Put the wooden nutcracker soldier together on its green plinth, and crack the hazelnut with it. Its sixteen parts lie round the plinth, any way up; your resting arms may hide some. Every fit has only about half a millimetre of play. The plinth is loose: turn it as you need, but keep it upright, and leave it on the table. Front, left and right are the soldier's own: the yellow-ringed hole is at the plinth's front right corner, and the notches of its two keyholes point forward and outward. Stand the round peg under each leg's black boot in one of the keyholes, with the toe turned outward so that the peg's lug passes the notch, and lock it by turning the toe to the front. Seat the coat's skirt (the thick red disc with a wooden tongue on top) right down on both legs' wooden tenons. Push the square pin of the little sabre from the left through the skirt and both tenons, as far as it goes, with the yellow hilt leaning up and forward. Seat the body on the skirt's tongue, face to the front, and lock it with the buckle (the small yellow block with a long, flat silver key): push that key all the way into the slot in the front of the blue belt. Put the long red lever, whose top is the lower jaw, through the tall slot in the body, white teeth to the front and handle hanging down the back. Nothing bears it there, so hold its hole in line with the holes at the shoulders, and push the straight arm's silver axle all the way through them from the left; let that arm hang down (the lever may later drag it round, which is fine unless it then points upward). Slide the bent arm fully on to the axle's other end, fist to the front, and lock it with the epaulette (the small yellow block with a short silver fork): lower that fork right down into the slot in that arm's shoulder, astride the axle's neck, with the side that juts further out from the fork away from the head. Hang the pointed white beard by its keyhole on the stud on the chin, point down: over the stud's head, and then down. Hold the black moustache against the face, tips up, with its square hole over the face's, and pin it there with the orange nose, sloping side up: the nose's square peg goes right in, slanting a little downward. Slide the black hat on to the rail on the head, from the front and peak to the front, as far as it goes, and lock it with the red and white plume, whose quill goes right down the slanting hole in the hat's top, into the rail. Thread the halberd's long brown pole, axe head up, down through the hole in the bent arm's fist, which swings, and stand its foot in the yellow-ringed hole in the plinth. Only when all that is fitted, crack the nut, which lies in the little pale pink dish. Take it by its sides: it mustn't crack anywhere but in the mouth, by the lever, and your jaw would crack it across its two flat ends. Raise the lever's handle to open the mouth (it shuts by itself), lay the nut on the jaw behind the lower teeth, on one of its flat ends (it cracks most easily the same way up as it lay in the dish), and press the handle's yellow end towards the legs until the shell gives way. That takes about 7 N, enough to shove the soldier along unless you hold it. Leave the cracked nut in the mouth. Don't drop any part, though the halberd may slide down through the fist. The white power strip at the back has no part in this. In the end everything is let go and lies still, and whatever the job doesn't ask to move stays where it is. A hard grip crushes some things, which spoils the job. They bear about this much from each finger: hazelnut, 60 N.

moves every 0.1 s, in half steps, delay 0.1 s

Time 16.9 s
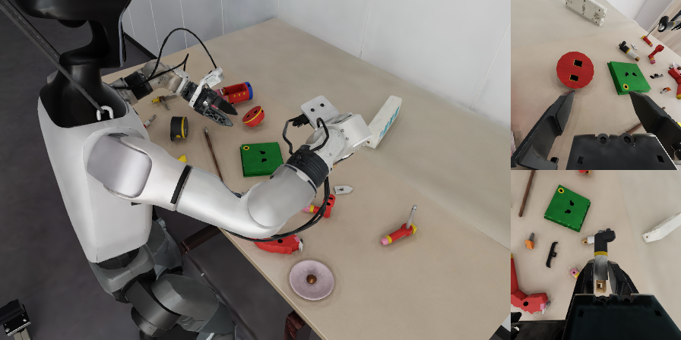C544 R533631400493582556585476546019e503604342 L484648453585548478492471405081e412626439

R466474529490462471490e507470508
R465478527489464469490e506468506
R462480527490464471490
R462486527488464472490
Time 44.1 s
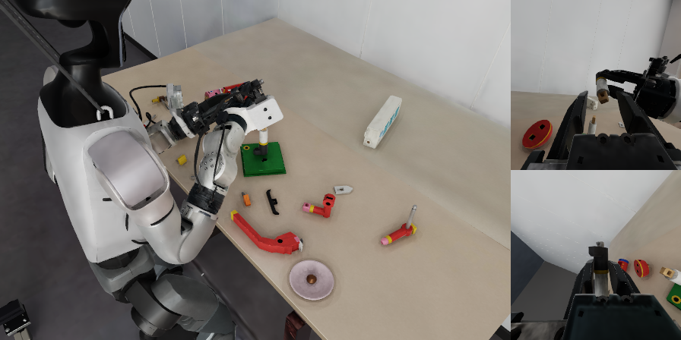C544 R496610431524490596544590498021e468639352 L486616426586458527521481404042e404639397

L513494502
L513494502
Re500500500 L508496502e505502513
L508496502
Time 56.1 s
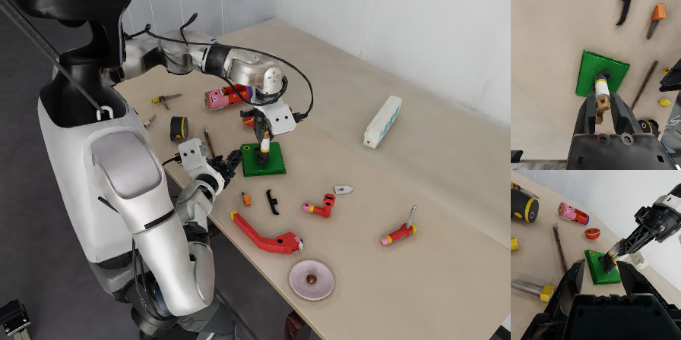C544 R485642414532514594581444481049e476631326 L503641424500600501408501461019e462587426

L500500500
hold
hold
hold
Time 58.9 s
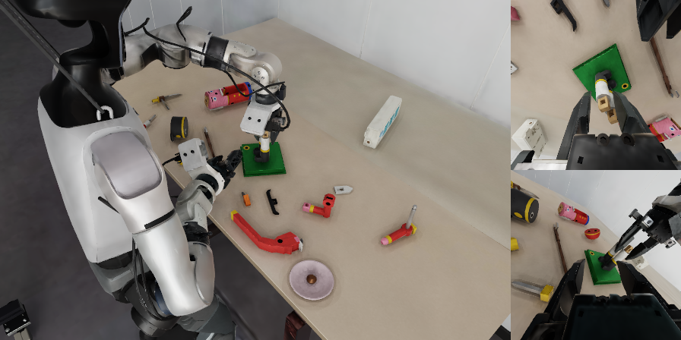C544 R485642414532514594581444481049e476631326 L504642426501600501408501539032e460587430

hold
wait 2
L499490498
L500482500
L499460498
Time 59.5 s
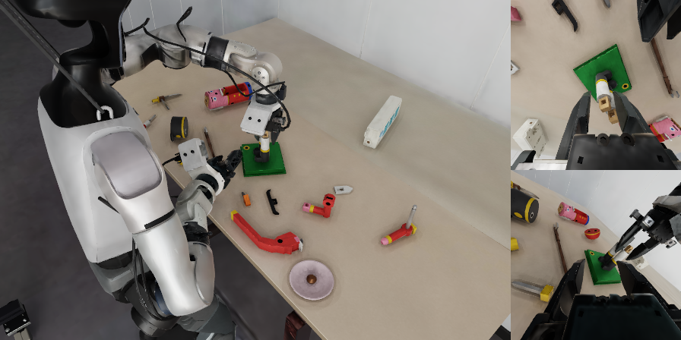C544 R485642414532514594581444481049e476631326 L504641425501600501408501539032e460586430

L499442498
L498444497
L498456497
L498474497
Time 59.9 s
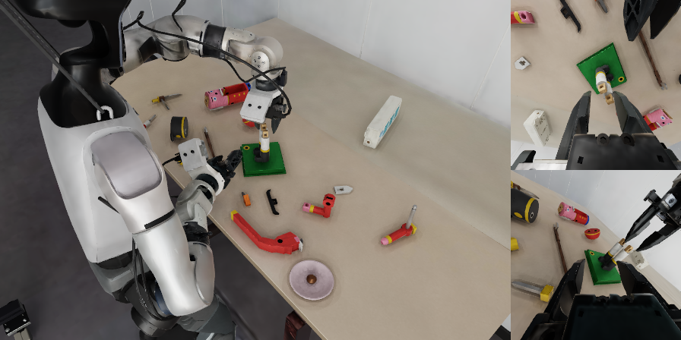C544 R485642414532514594581444481049e476631326 L504632425501600502408500539032e459582430

L500486500
L500494500
L501494502
L501496502
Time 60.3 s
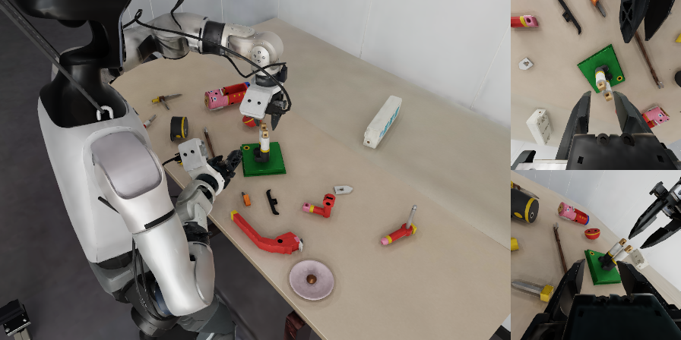C544 R485642414532514594581444481049e476631326 L504631425501600501408500539032e459581430

L501496502
hold
hold
hold
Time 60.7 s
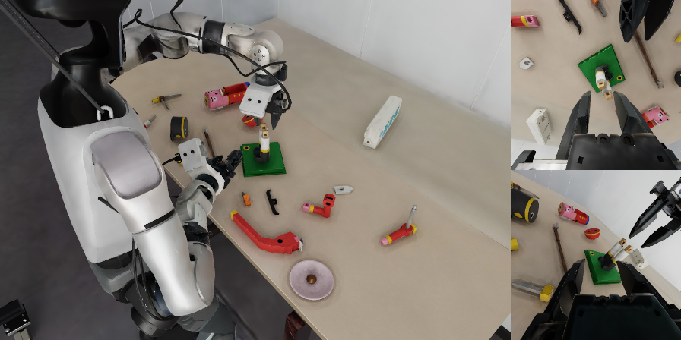C544 R485642414532514594581444481049e476631326 L504630425501600501408501539032e459581430

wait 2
R502492499502500503531 L499500505497496499540
R504482495505498509531 L498502508495492499540
R508462491514498520518 L494506517488482495533
R508448486519496528500 L490514522483474494515
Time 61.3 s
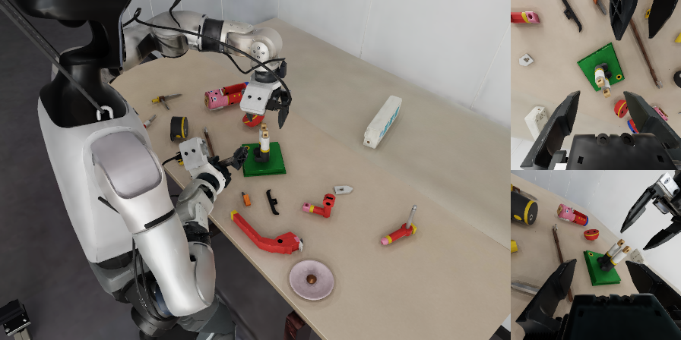C544 R486640413531513594582446480078e476631325 L503630427502600499407502536070e458581431

R512436484526496536500 L488516530478468490505
R515430482528496539500 L489518529476464491500
R517430481530496540500 L489516529478462490500
R517432481530496540500 L490516531478462490500
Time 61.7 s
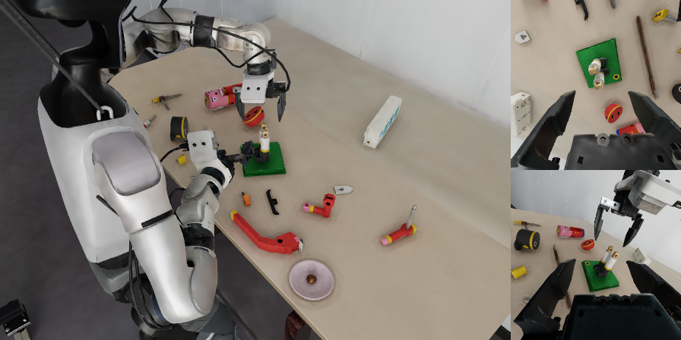C544 R488631410528507596591467476079e476628321 L501632434509599488402511514079e452582438

R516438479530494540500 L490516534480460489500
R516440479530494543500 L490516531482460489500
R517444478530496543500 L490514531485458490500
R518444480529496541500 L491514533485458490500
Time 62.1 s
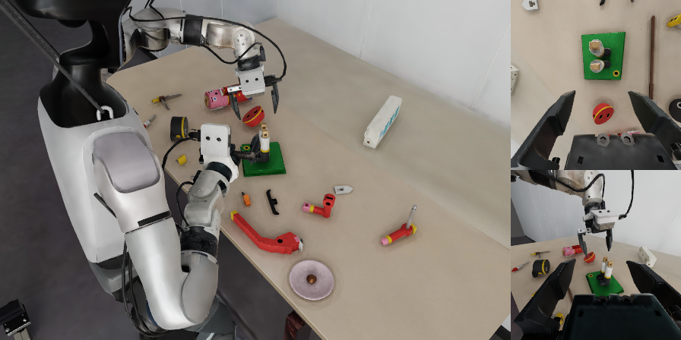C544 R491621407525497597597494475079e475625317 L498635441519596482402517487079e446584444

R520450479530496540500 L491516533488456491500
R519454477530496540500 L491514536488456491500
R519460477529496541500 L491514536491456492500
R520464479529496541500 L491514536492456493500
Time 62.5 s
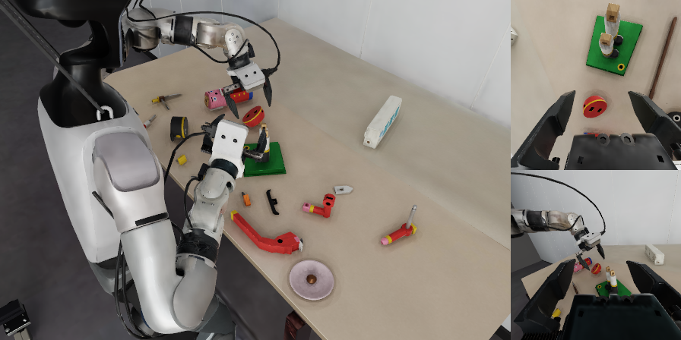C544 R494613404525486596595522479079e473624315 L496637448530594482411520460079e440585447

R519466477529496541500 L491516536494456494500
R519470477529496541500 L489516537496454493500
R519474477528496539500 L488514539497454495500
R518478480526496536500 L490514534498458497500
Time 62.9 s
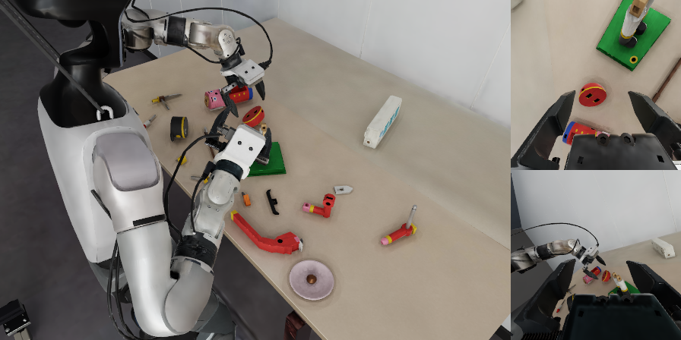C544 R497608400527477593587548486079e472624314 L493639455538592489427522436079e436586449

R514484485520498526500 L495510524499470498500
R514488485519498524500 L493510520501474497500
R513492486516498523500 L495508519501478497500
R514494485516498523500 L493510516501480497500
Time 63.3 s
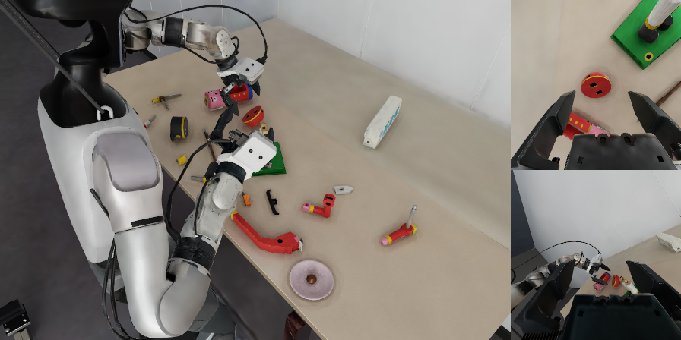C544 R499605397530469590577564496079e470624313 L492641460541591497442523422079e435587450

R512496488513498518500 L496508514502484499500
R514498487514498520500 L497506511500486500500
R515502486513498522500 L498506508500488500500
R514502487513500522500 L499506505500490500500
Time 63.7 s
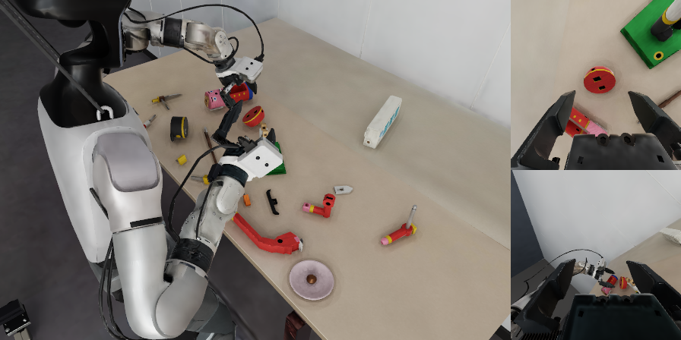C544 R500604396532466588568573503079e469625313 L491642463542591501450524417079e434587450

R512502488510500517500 L499506503
R510502489509500516500 L500504500
R508504493505500509500 L501504497
R507502496 L501504497
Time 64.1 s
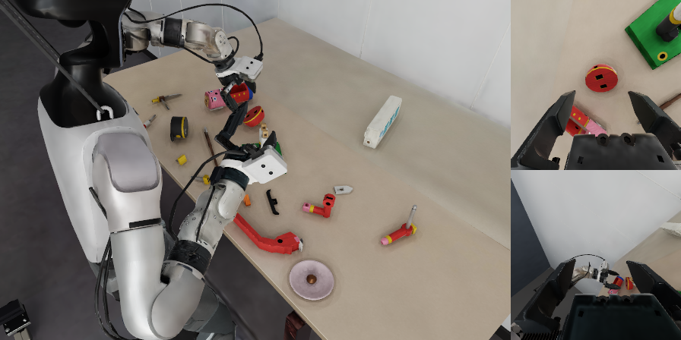C544 R502604394535463586561578508079e468625313 L491642463541591502453524415079e434587450

R503502498 L501504497
R503502498 L501504497
R503502498
R503502498
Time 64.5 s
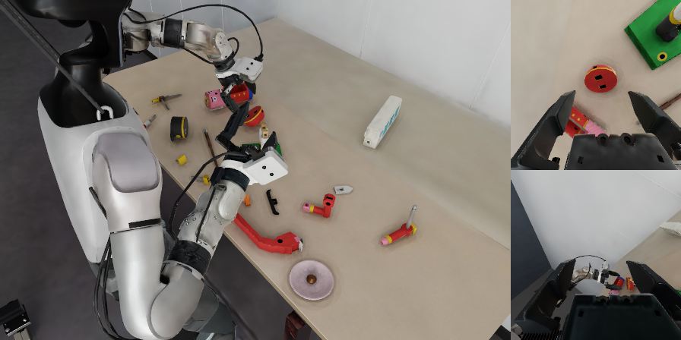C544 R502604394535463586561579508079e467625313 L491642463541591502453524415079e434588450

hold
hold
hold
hold
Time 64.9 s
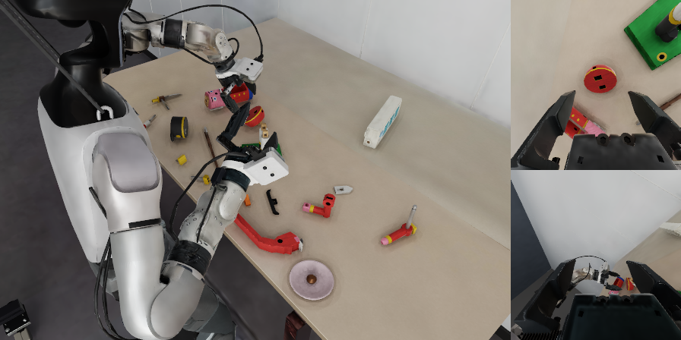C544 R502605394536463586561579508079e467625313 L491642463541591502452523415079e434588450

hold
L504506502
L505514501
L512524505501500497500
L515526505
L513518506
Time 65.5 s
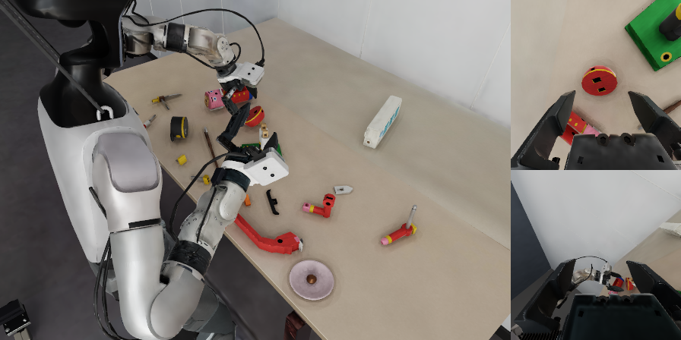C544 R502605394536463586561579508079e467625313 L492647462541591502452523415079e436590449

L510514506
L510514506
L509514504
L507512505
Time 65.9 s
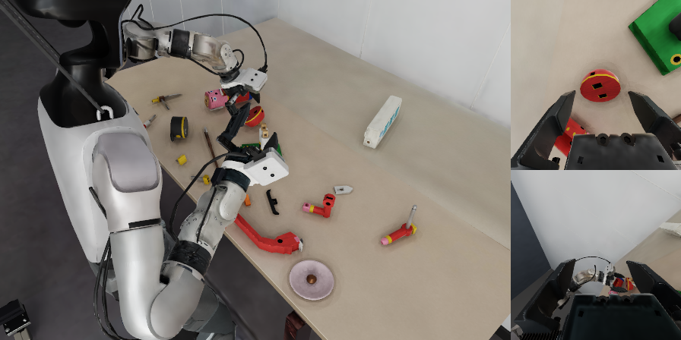C544 R502605394536464586561579508079e467625313 L494649462542591502452524416079e437592449

L506512506
L507512505
L507510505
L505508504
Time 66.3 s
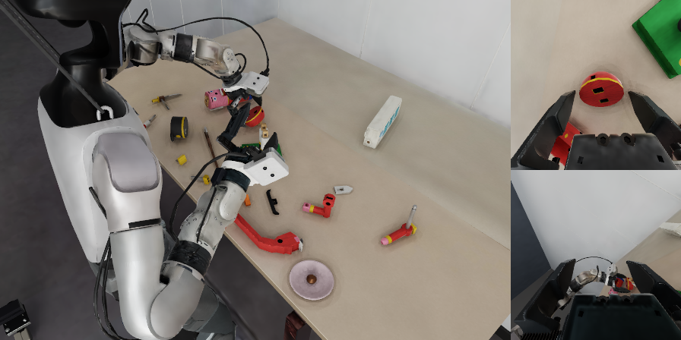C544 R502605394536463586561579508079e467625313 L495652463542591502452524415079e439594448

L502504503
L500502504
L500500504502500499470
L499500503502500499470
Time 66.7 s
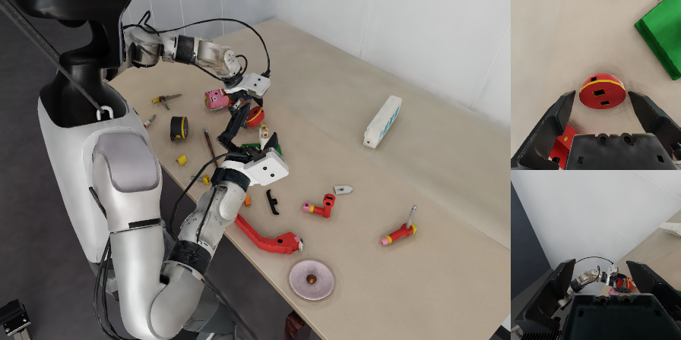C544 R502605394536464586561579508079e467625313 L496653463542591502452524415068e440595448

L501500502502500499481
L499500503500500500488
L499500503500500500488
L498500501500500500488
